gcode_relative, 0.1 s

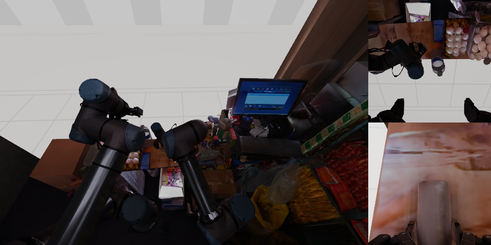R 537 152 25, 2 -22 -97, -100 -8 0, 58. L 380 293 614, 48 -2 -88, 0 100 -2, 87. Camera -118 37 1161, 64 -2 -77, -2 -100 1

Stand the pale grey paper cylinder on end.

T1 G91 G1 X0.3 Y0.1 Z0.4 A0.0 B0.0 C0.0 S17.1
